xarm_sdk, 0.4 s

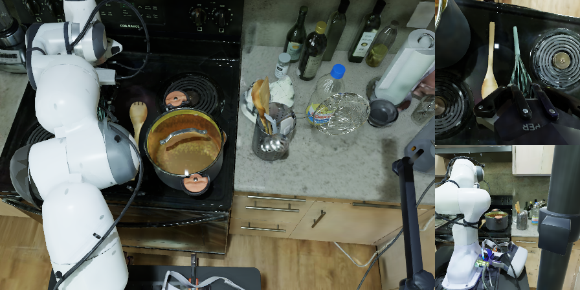R 653 176 107, -33 3 -94, -4 100 5, 24. Camera 16 -182 1098, 45 0 -89, 0 -100 0
arm.set_servo_cartesian([652.6, 175.8, 107.3, 177.2, -19.4, -176.9])
arm.set_gripper_position(227)

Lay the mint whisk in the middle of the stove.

arm.set_servo_cartesian([694.4, 167.9, 34.4, 179.7, -6.9, -179.1])
arm.set_gripper_position(1)
